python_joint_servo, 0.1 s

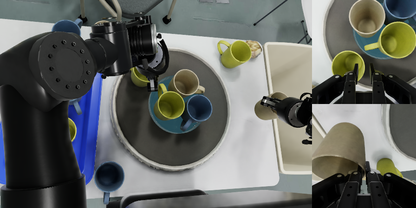R joints 101 -36 -69 109 -19 -27 -17, 338 -354 176, 44 -16 -89, 25 97 -4, 8. L joints -98 6 30 -66 -77 27 32, 392 41 183, 5 -30 -95, -100 -7 -3, 25. Camera 149 207 874, 21 -24 -95, 0 -97 24
right.servo_j([1.766, -0.635, -1.207, 1.908, -0.340, -0.471, -0.303])
right.gripper.move(0.008)
left.servo_j([-1.717, 0.100, 0.526, -1.155, -1.341, 0.471, 0.561])
left.gripper.move(0.025)

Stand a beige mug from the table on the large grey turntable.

right.servo_j([1.871, -0.618, -1.307, 1.973, -0.541, -0.422, -0.221])
right.gripper.move(0.000)
left.servo_j([-1.765, 0.142, 0.500, -1.201, -1.362, 0.477, 0.583])
left.gripper.move(0.026)
